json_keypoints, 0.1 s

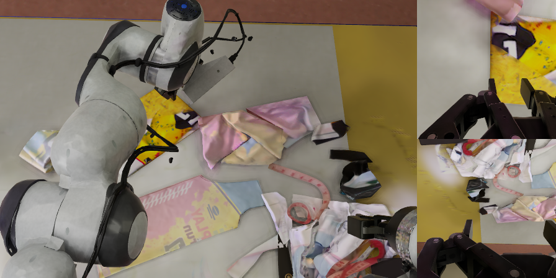R 342 -293 378, 44 -1 -90, -1 100 -1, 88. L 762 85 83, 7 8 -99, -72 69 0, 36. Camera 74 -11 1199, 45 1 -90, 3 -100 0
{"right": {"points": [290.1, -292.3, 486.0, 342.7, -347.5, 378.7, 341.9, -239.1, 377.3]}, "left": {"points": [752.9, 75.6, 202.7, 741.5, 104.4, 83.4, 782.3, 65.6, 83.4]}}

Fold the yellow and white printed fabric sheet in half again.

{"left": {"points": [762.7, 68.3, 183.0, 751.4, 96.7, 63.6, 791.9, 58.0, 63.7]}}
